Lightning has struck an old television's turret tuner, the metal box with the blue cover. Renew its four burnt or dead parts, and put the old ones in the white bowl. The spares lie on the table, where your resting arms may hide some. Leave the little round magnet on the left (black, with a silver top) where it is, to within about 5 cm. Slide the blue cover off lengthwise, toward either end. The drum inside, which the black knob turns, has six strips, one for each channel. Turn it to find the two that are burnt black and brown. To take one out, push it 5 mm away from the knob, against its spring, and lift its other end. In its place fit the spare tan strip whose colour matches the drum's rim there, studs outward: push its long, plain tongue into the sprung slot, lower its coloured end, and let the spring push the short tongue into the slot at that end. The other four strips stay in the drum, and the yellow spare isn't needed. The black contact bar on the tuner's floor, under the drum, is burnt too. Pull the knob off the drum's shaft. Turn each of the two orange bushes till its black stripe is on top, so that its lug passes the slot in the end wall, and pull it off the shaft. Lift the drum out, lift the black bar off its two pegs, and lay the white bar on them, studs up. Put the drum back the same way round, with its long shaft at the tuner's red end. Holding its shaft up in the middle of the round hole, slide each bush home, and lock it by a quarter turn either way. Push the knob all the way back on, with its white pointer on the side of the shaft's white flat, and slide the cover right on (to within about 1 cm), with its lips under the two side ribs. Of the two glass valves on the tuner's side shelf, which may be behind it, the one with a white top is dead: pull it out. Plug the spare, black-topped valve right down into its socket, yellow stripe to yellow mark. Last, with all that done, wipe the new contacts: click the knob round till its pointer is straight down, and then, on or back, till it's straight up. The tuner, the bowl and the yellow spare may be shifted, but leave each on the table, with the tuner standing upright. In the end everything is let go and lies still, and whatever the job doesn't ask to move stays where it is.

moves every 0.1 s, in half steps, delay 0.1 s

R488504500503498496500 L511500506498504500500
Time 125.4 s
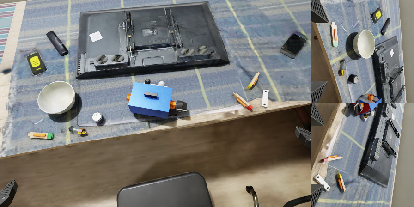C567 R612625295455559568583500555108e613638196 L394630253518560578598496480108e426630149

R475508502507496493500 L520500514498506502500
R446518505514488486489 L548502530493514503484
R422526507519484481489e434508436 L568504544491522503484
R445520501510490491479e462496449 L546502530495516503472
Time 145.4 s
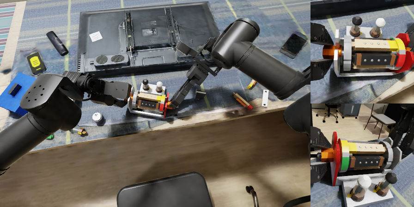C567 R516658316445563445512571569029e596596288 L470659324531590531484537409029e398601237

R500502500527498494490 L502498502525502496490
R500502500535498496490 L502498498534500493490
R500502498537500494490 L505498497538502492490
R502502498540500493490e541500483 L505498497540502493490
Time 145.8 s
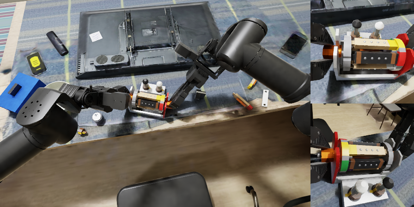C567 R516658316448575459514555582029e602597286 L470659325533581548485555418029e395603230

R502502500542498493490e538500482 L505498497540502493490
R502502500544498493490 L505498495542502493490e484518438
R502502498546498493490 L505500495544502491490e488520441
R502502498548498492490 L505500493544502489490
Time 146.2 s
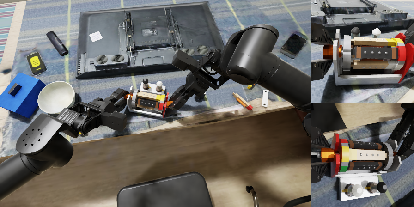C567 R515658316453587489516521596029e610598281 L470658326538556574489582444029e390606216

R502502498548500492490 L505500493542502491490
R502502498546500492490e519510485 L505500495542502493490
R504502499546500492490e516504487 L505500497542502493490
R504502499546498492490 L505500497540502493490
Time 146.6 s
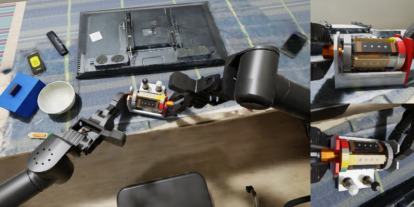C567 R515658317457589517517489598029e613602278 L470658326540531586493595469029e389608210

R503502496546498492490 L504500499538502492490
R501502496544498491490 L504498499534502493490
R499502496542498493490e495518495 L504498501530500493490
R499502496539498494490e494512497 L498500502517498495490e511524494
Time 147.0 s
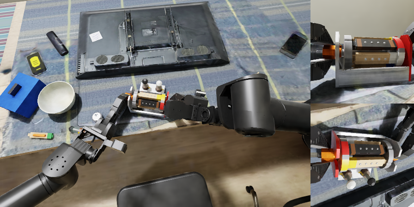C567 R516658317463580547515455588029e613607276 L470658325542505591498600496029e391613208

R499502496537498494490 L489500504e503512492
R499502496534498493490 L485498506501498496490
R497504495530498493490 L481498507499496496490
R497504495517500497514e490496509 L481498505
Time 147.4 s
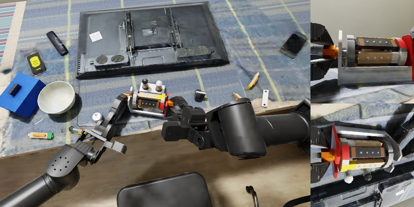C567 R516658318466566567512433573029e611611275 L469658325541500591501600500029e392616207

R497504495504500499511e500476514 L479500505
R500502500498498498509 L481504503475500504490
L485508504450500510490
R502498502483500503519 L491486507448500509490
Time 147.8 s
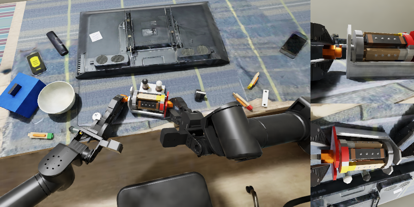C567 R516658317466564569510430570038e611608276 L465662325539515591499599484029e390612207

R500500500466500507518e522442514 L493486505448500507490
R501494508460502507513e526432513 L491488507448500509490
R504492515456504507505 L490488509450500510490
R504490515452504510500 L492486511450502510490
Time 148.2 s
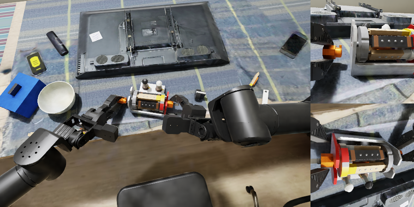C567 R515660315463579549512452587055e614600278 L462664324537555575492582443029e389606210

R504488515450504510500 L488490512448500509490e524516565
R504490515446504509500 L486490514448498509490e532518576
R500490514443504511500 L488494510446498507490
R499492516445504511500 L486494514446498509490
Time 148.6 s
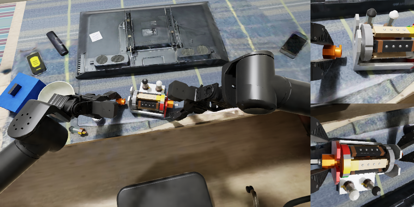C567 R516659314457589513515492599056e615593279 L460665323532584544486550414029e394608224

R500498512444504509500 L486496512446498509490
R502500511444502509500 L488500510450498508490
R500500512446502509500 L488502510454498508490
R502502511448504507500 L490508509470498507490
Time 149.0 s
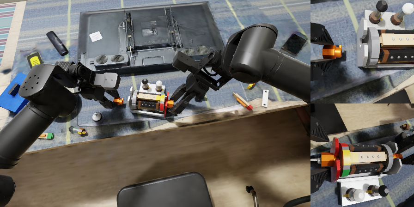C567 R516658315451583475514536592056e610590283 L458666323526596507484511402029e404606242

R501502508452502506500 L494510509485498504490
R501504508457502505483 L496514501494500501490
R499504508461502504483 L502514502
R501506506480502501487 L502510500500500500514
